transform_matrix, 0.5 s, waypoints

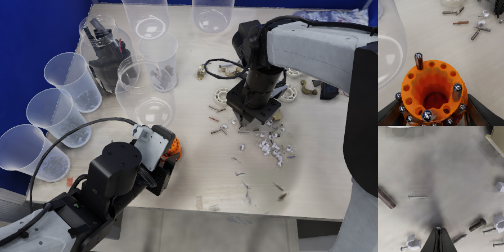R 338 -106 16, -10 5 -99, -66 -75 3, 3. L 244 77 42, 71 -40 -57, -49 -87 0, 53. Camera 51 4 564, 44 4 -90, 5 -100 -2
right matrix: 0.747 -0.657 -0.098 0.338 -0.656 -0.753 0.047 -0.106 -0.105 0.030 -0.994 0.016; gripper: 0.003
left matrix: 0.494 -0.494 0.715 0.244 -0.286 -0.869 -0.403 0.077 0.821 -0.005 -0.571 0.042; gripper: 0.053

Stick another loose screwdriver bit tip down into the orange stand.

right matrix: 0.749 -0.658 -0.076 0.339 -0.655 -0.753 0.061 -0.105 -0.098 0.004 -0.995 0.021; gripper: 0.000
left matrix: 0.500 -0.494 0.712 0.244 -0.291 -0.869 -0.399 0.077 0.816 -0.008 -0.578 0.043; gripper: 0.042
